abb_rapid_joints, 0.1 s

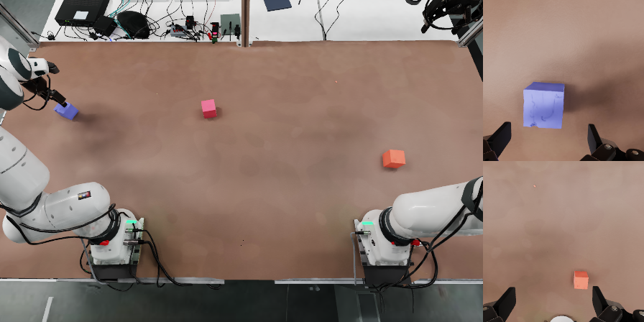R joints -4 1 -2 -87 1 82 -3, 526 -570 470, -10 2 -99, -5 -100 -2, 90. L joints 21 26 10 -110 -4 135 54, 527 861 103, -3 1 -100, -35 -94 0, 90. Camera -110 24 1019, 36 1 -93, 0 -100 0
T_ROB_R: MoveAbsJ [-3.6,0.9,-2.2,-87.4,1.1,82.2,-2.6], vmax, fine, tool0;
T_ROB_R: g_MoveTo 89.8;
T_ROB_L: MoveAbsJ [21.0,25.9,10.3,-109.7,-3.9,135.1,53.8], vmax, fine, tool0;
T_ROB_L: g_MoveTo 89.8;

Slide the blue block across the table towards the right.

T_ROB_L: MoveAbsJ [22.3,26.7,9.2,-109.9,-5.7,136.9,56.4], vmax, fine, tool0;
